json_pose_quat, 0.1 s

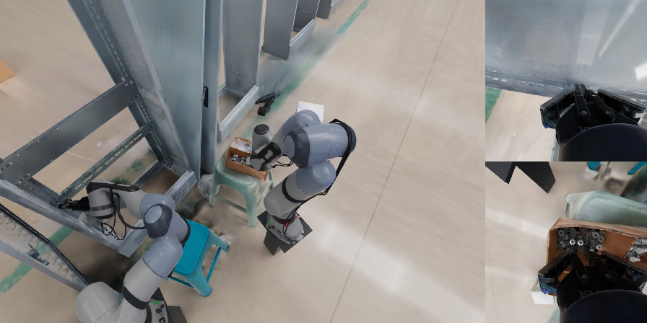R 306 -478 62, 4 -7 -100, 74 67 -2, 24. L 646 507 123, 52 85 -9, -6 15 99, 11. Camera -227 20 1208, 44 -31 -84, -58 -82 0
{"right": {"position": [0.306, -0.478, 0.062], "rotation": [0.033, 0.405, 0.913, -0.025], "gripper": 0.024}, "left": {"position": [0.646, 0.507, 0.123], "rotation": [0.221, 0.155, 0.724, 0.635], "gripper": 0.011}}

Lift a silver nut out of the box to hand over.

{"right": {"position": [0.307, -0.477, 0.061], "rotation": [0.037, 0.405, 0.913, -0.021], "gripper": 0.023}, "left": {"position": [0.644, 0.506, 0.122], "rotation": [0.214, 0.150, 0.731, 0.631], "gripper": 0.000}}
